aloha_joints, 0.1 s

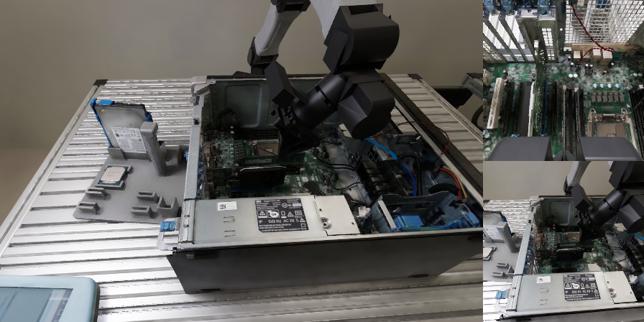R joints 37 130 113 -82 38 102, 375 189 87, 27 -57 -78, -89 -45 1, 2. Camera 747 245 451, -64 -26 -73, -39 92 2
[0.638, 2.263, 1.964, -1.425, 0.667, 1.789, 0.03]

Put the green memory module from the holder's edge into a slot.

[0.640, 2.268, 1.954, -1.424, 0.698, 1.798, 0.00]
